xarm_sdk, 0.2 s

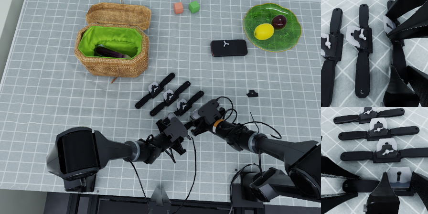R 237 -99 34, 50 44 -74, 64 -77 -2, 44. L 174 -37 16, 45 -52 -73, -76 -65 0, 24. Camera -4 32 878, 30 1 -95, 5 -100 0
right.set_servo_cartesian([236.5, -98.5, 33.9, -178.8, -41.9, 39.2])
right.set_gripper_position(374)
left.set_servo_cartesian([173.8, -37.3, 16.3, -179.8, -43.3, -49.7])
left.set_gripper_position(201)

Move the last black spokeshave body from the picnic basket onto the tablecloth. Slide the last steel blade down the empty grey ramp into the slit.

right.set_servo_cartesian([241.6, -95.2, 38.9, -178.8, -42.9, 39.2])
right.set_gripper_position(335)
left.set_servo_cartesian([173.7, -37.4, 16.3, -179.9, -43.3, -49.6])
left.set_gripper_position(8)
